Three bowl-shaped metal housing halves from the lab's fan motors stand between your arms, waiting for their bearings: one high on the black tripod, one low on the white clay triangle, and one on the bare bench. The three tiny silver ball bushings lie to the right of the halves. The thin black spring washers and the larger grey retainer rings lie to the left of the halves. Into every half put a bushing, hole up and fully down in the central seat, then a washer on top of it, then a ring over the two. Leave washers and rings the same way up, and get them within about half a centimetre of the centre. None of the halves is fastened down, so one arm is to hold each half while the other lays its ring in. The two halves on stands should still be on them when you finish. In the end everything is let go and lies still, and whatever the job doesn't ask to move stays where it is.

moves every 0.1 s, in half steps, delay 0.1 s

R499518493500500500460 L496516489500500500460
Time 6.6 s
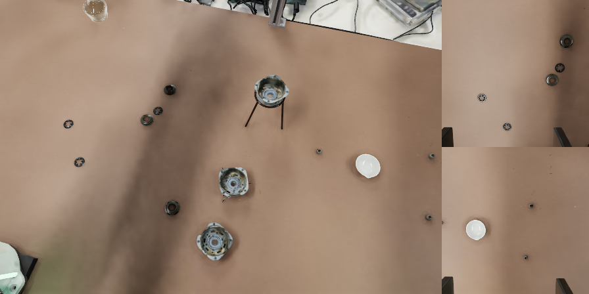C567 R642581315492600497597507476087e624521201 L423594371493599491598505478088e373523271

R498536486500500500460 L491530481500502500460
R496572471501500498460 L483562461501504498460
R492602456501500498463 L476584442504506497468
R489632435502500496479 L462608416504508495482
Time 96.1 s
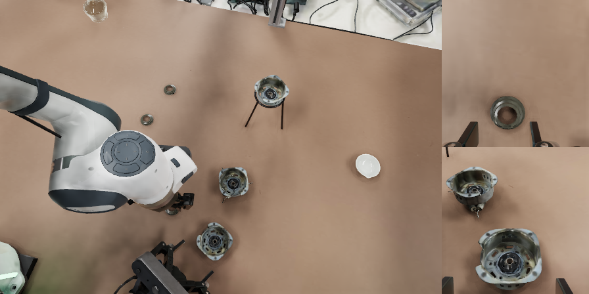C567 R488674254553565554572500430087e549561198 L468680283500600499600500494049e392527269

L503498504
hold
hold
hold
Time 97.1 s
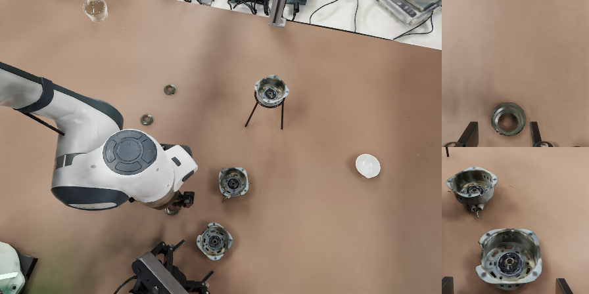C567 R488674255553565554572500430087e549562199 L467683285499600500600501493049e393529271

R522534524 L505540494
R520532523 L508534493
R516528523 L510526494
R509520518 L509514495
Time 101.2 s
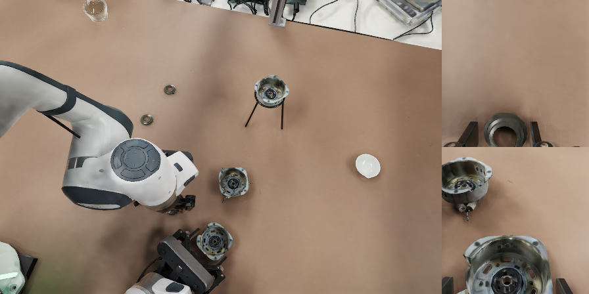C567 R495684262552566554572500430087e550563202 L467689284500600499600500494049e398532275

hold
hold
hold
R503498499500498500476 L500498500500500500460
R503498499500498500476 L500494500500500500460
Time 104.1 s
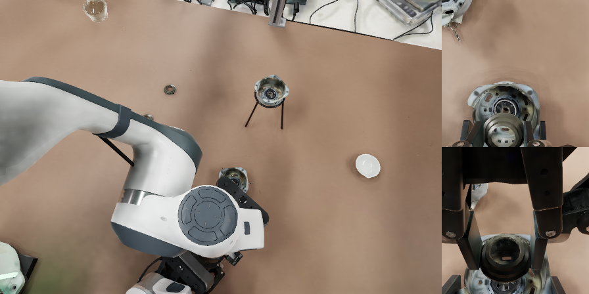C567 R495684262553565554572500430077e550563202 L497674263501600500572500431039e404535272

hold
hold
L497498496
L497498496
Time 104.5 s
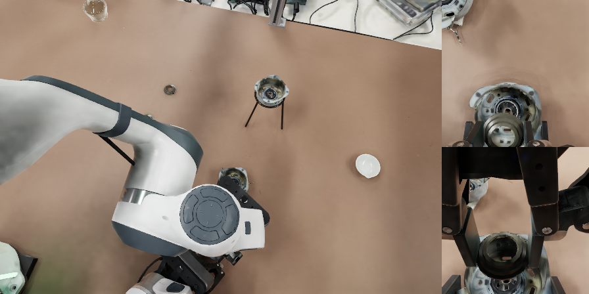C567 R495684262553565554572500430077e550563202 L496674263500600501572501430039e404535272

L499500497
hold
hold
L500500496
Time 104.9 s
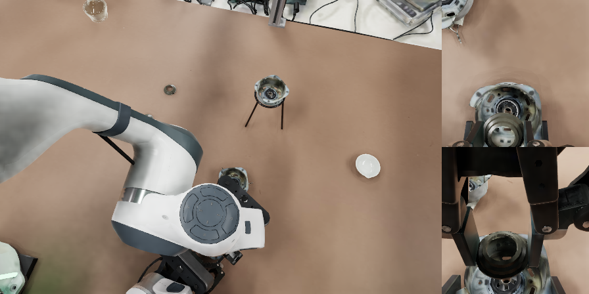C567 R495684262552565554572500430077e550563202 L496674263500600500572500430039e404535272

L500500496
L499500497
L499500497
hold
L500508500
L499514502
L500522504
L502526505
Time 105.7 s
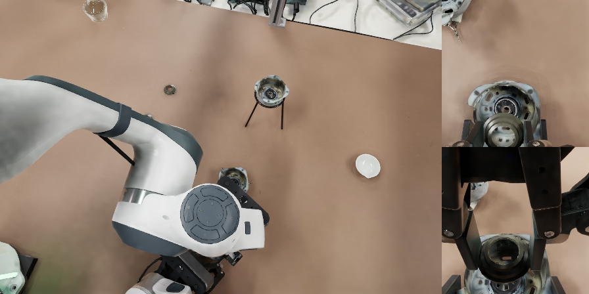C567 R495684262552566554572500430077e550563202 L496675262499600499572500431039e404535273

L503522508
L507520508
L510516507
L514512507504502495490
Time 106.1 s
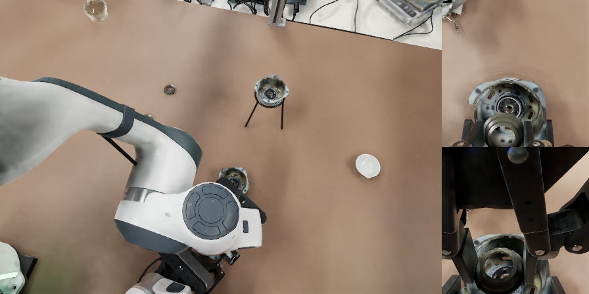C567 R495684262552566554572500430077e550563202 L495678262497600498573500431039e405536274

L514510507504502495490
L514508507504502495490
L514506507505502494490
L514506509505502494490
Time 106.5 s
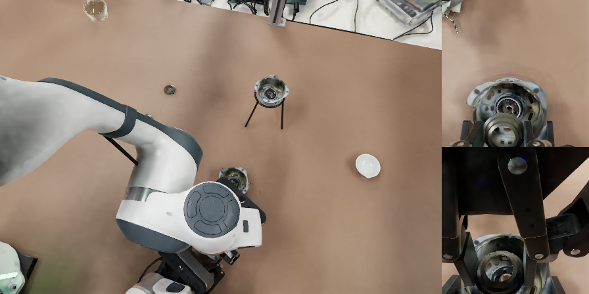C567 R495684262552566554572500430077e550563202 L495678262498600497573500431039e406537274

L514506509505502494490
L510506507506502496490
L507506503
L504504502
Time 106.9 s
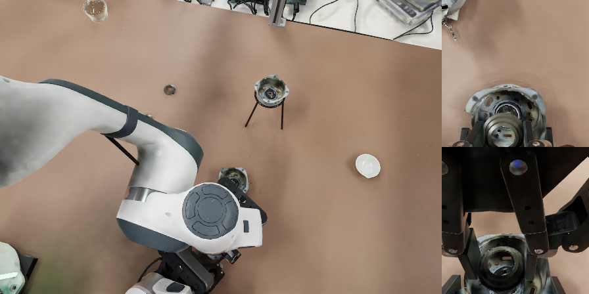C567 R495684262552566554572500430077e550563202 L496679263499600499571500430039e406537274

hold
L502504501
L501508503
L500512500
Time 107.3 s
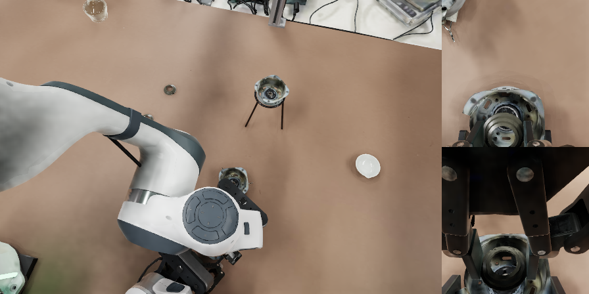C567 R495684262552566554572500430077e550563202 L496680263500600500572500430039e407537274

L500516500
L501516498
L501514498
L501508498
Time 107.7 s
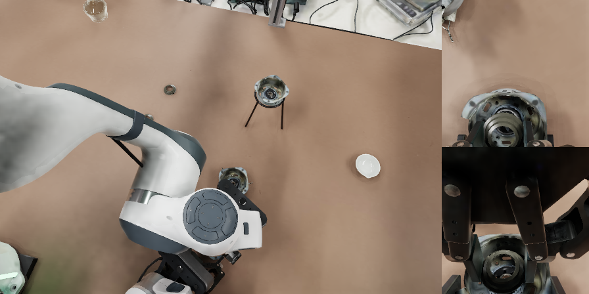C567 R495684262552566554572500430077e550563202 L496682263500600500572500431039e408538274

L500504500
hold
hold
L500500500500500500514
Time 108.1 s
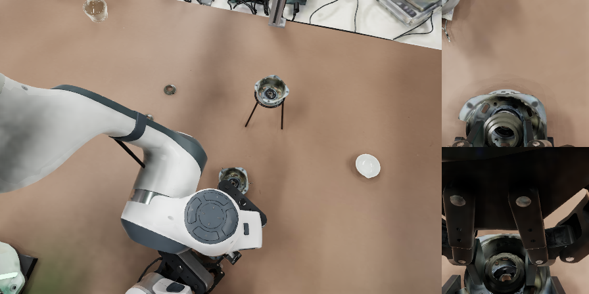C567 R495684262552566554572500430077e550563202 L496682263500600500572500431039e408539275

L500500500500500500506
L498500499500500500506
hold
hold
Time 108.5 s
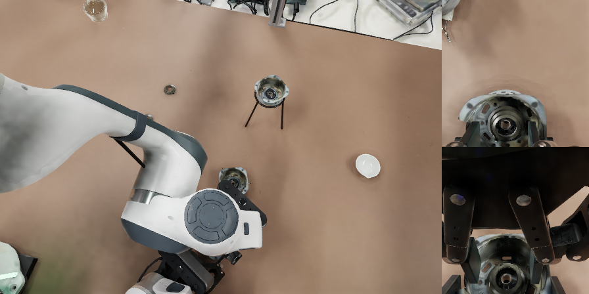C567 R495684262552566554572500430077e550563202 L496682263500600500572500431044e408539275

hold
hold
R500500500498500499514 L498500499500500500489
R500500500498500499511 L498500499500500500489
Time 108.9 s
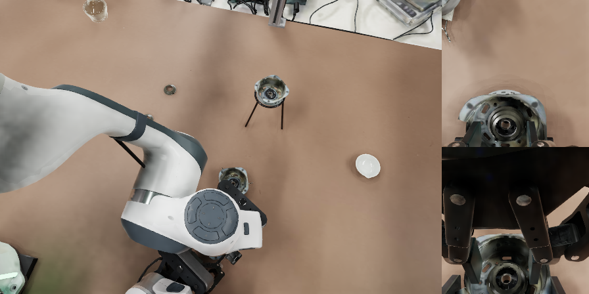C567 R495684262552566554572500430080e550563202 L496682263500600500572500431039e408539275

R500500500498498499511 L498500499500500500490
hold
hold
hold
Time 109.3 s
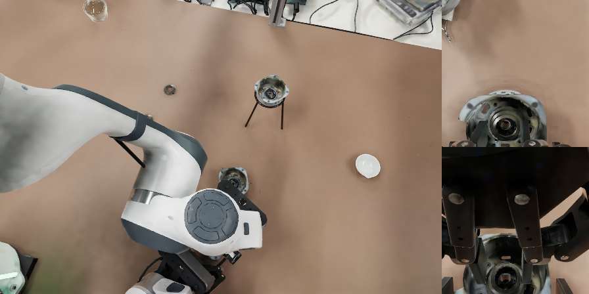C567 R495685262553566554572500430087e550563202 L496682263500600500572500431033e408539275

hold
hold
hold
hold
hold
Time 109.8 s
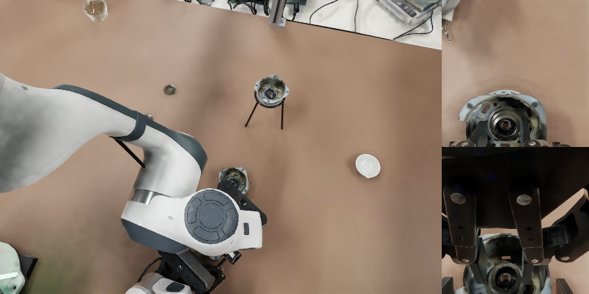C567 R495685262553566554572499431087e550563202 L496682263500600500572500431033e408539275

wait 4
L497486501
L496472500
L494450504
L491426509
L465416550
L436414585501498503500
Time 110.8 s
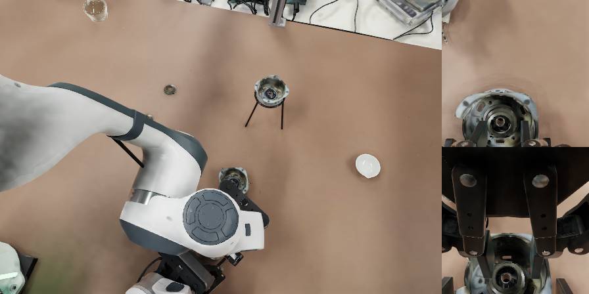C567 R495684262552566554572499431087e550563202 L498678263502600499572498431033e405537274

L404434625500496504500
L381454650500494504500
R495490496 L371476658500494504516
R491480491 L374488655498494504516
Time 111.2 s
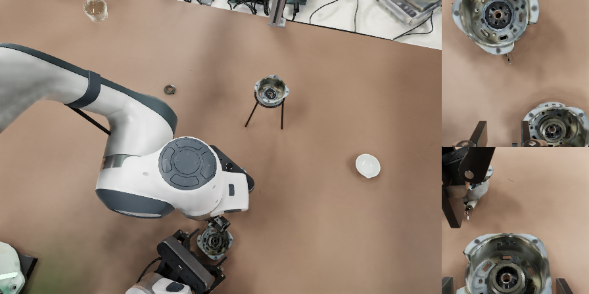C567 R495684262552566554572500431087e550562202 L486672284500600500574500433035e395531275

R482460483502496501500 L382496648499494502514
R477444474501492498500 L387498646
R494426499501470498500 L392498646498494499500
R517414530504450497500 L394496645498494499500
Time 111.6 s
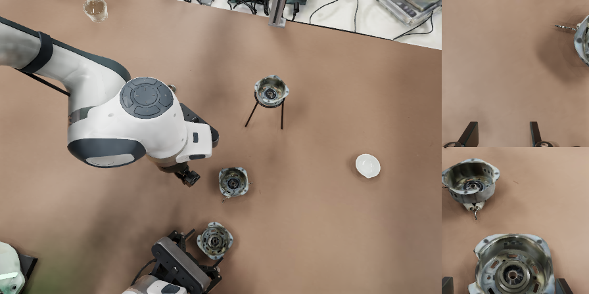C567 R491679262549567557576500435087e553558201 L469674308499600500576501435049e387529278

R548428562501432498500 L396498646498494499500
R574444581499422497500 L399500645498494499500
R594468591496418498500 L410506635
R602486592495418497500 L423510625497496496500
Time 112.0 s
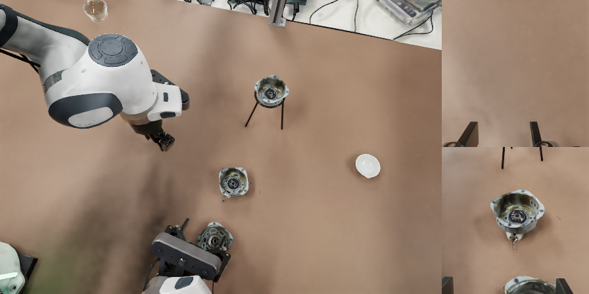C567 R496670276518564574597501475087e565544202 L451675333498600502579502439049e381530283

R592502576495434497500 L444518604
R576510564496448498500 L461526588
R545510545499468502500 L478528565495502497500
R520510534501482503500 L490526550
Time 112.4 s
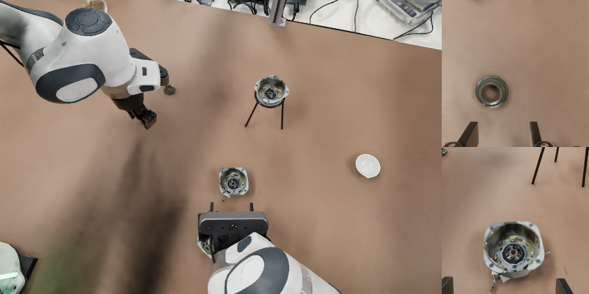C567 R509672286498567574600498505087e574537206 L442678345499600501580501441049e378532287

R500504520502494505500 L500518533
R489496515504500506500 L505510522
R486494511504502506500 L506504516
R487494514506504507500 L502500514
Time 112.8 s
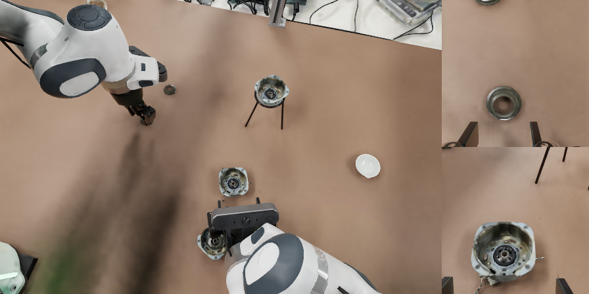C567 R510673287496567574600497508087e576536207 L442680347499600500580501440049e378534290

R489494515506504507500 L501500512
R489494515506504507500 L498500508
R490494513505504504500 L496502503
R491494514 L496502498
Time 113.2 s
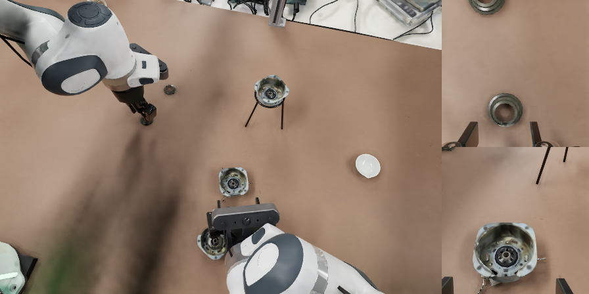C567 R510673287495567574600499507087e576536207 L443680349500600500579500439049e378534291

R492496512 L497502496
R496498509
R496502505
R497506501
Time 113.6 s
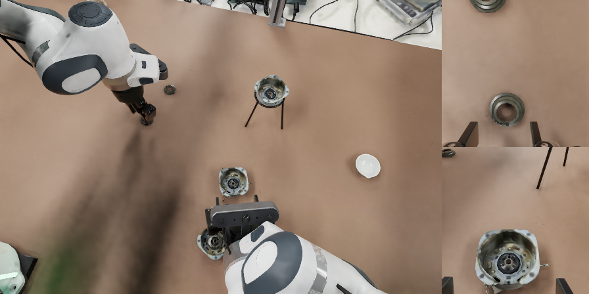C567 R509671288495566575600500507087e575536207 L442680349500600500579500439049e378534291

R498506499
R500506500
hold
hold
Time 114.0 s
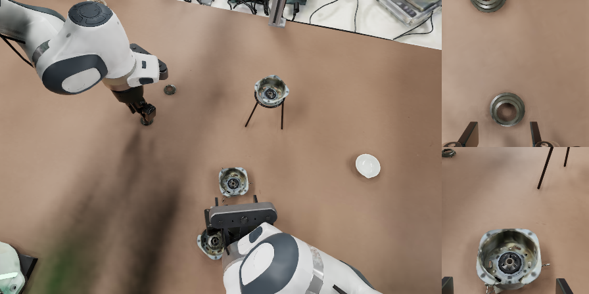C567 R509672288495565575600500507087e575537207 L442680349500600500579500439049e378534292

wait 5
L503506504
L506512507
R502508505 L506524510
R502516514 L508538511
R501526522 L506546510
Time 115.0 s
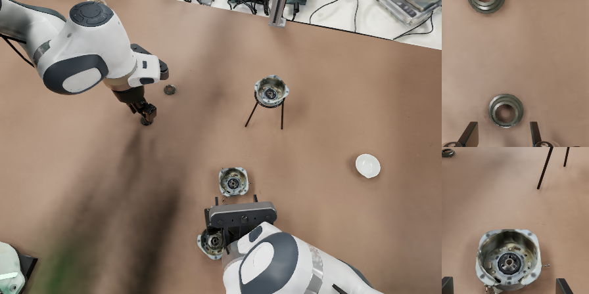C567 R509672289496565576600499506087e574538207 L443681349500600499579500439049e378535293

R499534530 L506550510
R495534529 L506544510
R494530526 L508536511
R493522519 L507524512505498498500
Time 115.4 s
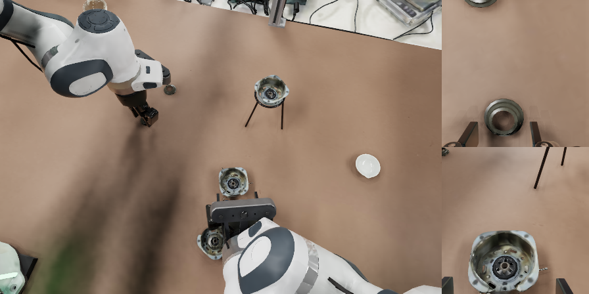C567 R509676292497565576600499505087e572540209 L443687349499600497579499438049e380538296

R494514513 L507516512505498498500
R494510508496496503500 L506510511505498498500
R495508506496496503500 L506508511505498498500
R496508505496496503500 L505510509505498498500
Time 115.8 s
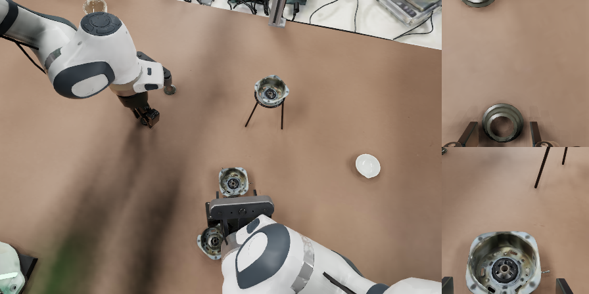C567 R509677293497565576600499505087e571541210 L443688349499600497579499439049e380539297

R497508505 L505510509505498498500
R498508504 L504510506
R497506501 L503508504
R496504498 L502506501
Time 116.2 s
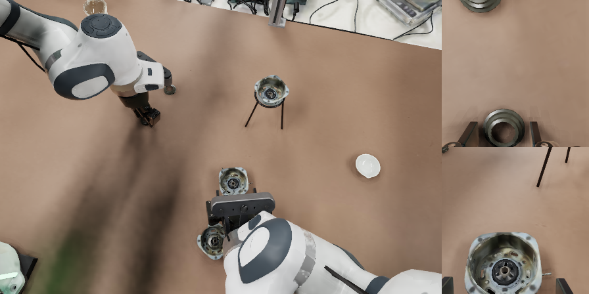C567 R509678294496566575600500506087e571541211 L444689350500600499579500439049e380540297

R495502497
R497500496
R498498499
R500506509
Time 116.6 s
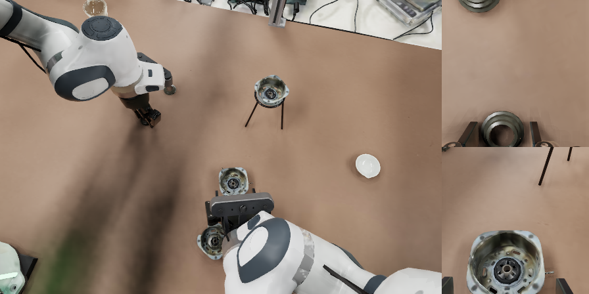C567 R508678294495566575600500507087e571542211 L444689350500600500579500439049e381540298

R501512516 L500500500
R501512516
R500516518
R497516516
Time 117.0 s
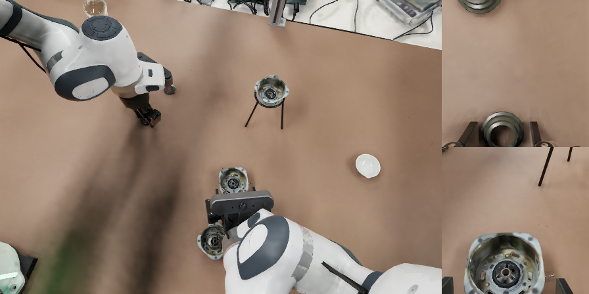C567 R509679296495566575600500506087e571543212 L444689350500600500579500439049e381540298

R497516516 L498502499
R496514514
R498514514
R498514514
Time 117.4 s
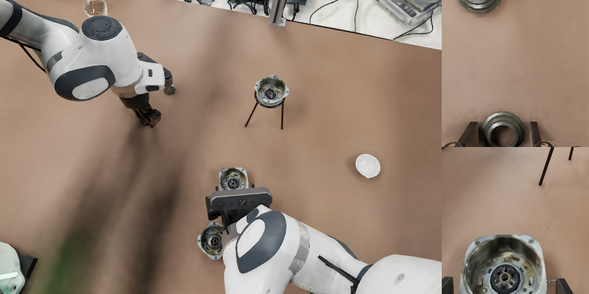C567 R509681298495566575600500506087e569545214 L444689350500600500579500439049e381540298

R498510510
R499508506
R498504504
hold
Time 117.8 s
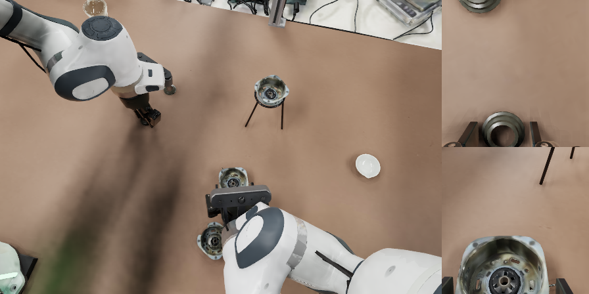C567 R508683299496566575600500506087e569546215 L444689350500600500579500439049e381540298

hold
hold
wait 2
R500500500500500500476 L500498500500500500460
R500500500500500500476 L500494500500500500460
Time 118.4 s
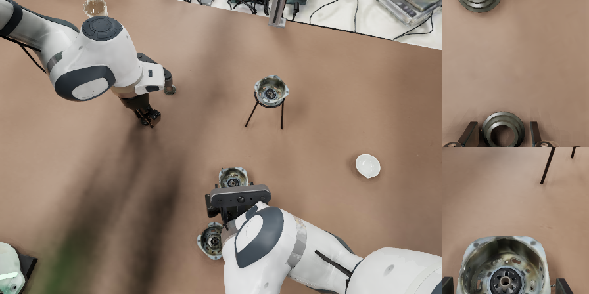C567 R508683299495566575600500506087e569546215 L444689350500600500579500439048e381540298

R500500500500500500477 L500496500500500500460
R500500500500500500488 L497492496500500500462
R500502500500500500488 L497472496500500500462
R500502500500500500488 L497454496500500500462
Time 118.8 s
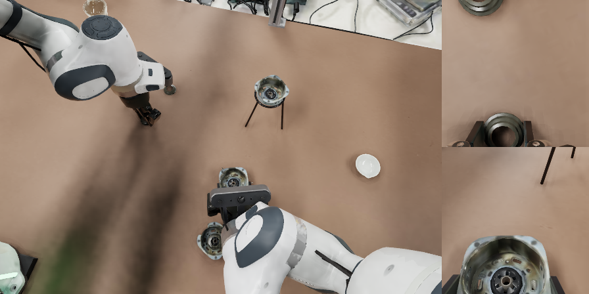C567 R508683299495566575600500506076e569546215 L444689351500600500579500439039e381540297

L518424480500494500490
L535398463499486502490
L569394429496474503490
L596400399496464503490
